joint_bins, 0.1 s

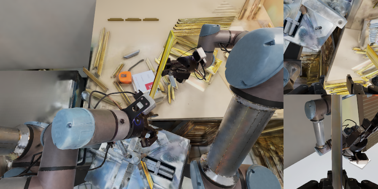R joints 85 -55 94 -2 -42 -194, 373 -82 303, -46 78 42, -78 -58 24, 21. L joints 2 -110 139 -159 -79 -4, 196 -56 248, 20 -63 -75, 97 21 9, 44. Camera 79 0 757, 40 -1 -92, -1 -100 1

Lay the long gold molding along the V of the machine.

128 128 128 128 128 128 1 137 136 130 105 128 123 129
